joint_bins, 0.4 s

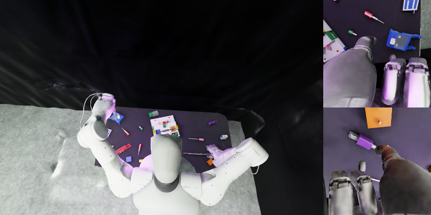R joints 136 -44 -106 121 -84 -39 -30, 299 -360 56, 0 -3 -100, -99 13 0, 35, tips -40 -73 200, -38 -116 199, -18 -75 99, 1 -78 91, 19 -87 80. L joints 145 -35 -86 71 -46 33 -2, 504 444 258, -32 3 -95, 83 50 -27, 49, tips -48 68 199, -48 128 200, -17 75 101, 3 76 93, 21 82 84. Camera -86 36 1324, 53 2 -85, 8 -100 2

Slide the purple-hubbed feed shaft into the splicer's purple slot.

122 127 132 125 126 127 126 93 128 128 128 128 128 128 128 128 128 128 128 128 128 128 128 128 128 128 128 128 128 128 135 128 128 128 128 128 128 128 128 128 128 128 128 128 128 128
